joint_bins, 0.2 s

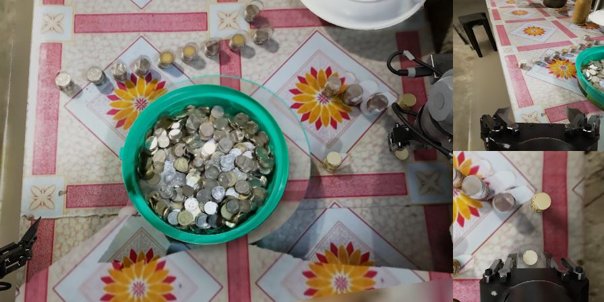R joints 61 52 -141 101 145 -23 13, 430 -335 15, 10 0 -100, 5 -100 0, 38. L joints 119 -71 -70 -136 -27 31 30, 296 323 119, 78 -22 -59, -26 -97 2, 88. Camera 115 -11 989, 31 0 -95, -1 -100 0

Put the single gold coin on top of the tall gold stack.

127 128 129 127 128 127 128 113 128 128 128 128 128 128 128 255
